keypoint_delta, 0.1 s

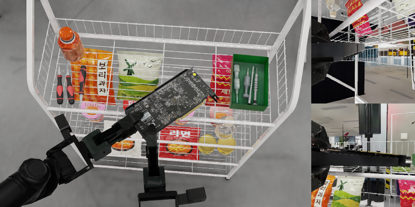R -11 1032 307, -7 10 99, 0 99 -10, 35. L -42 1032 341, 83 3 55, 2 -100 3, 31. Camera 1090, 0 94 35, 100 0 0

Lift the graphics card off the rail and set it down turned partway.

R491509499507535497507465504 L495509508505533491506471492
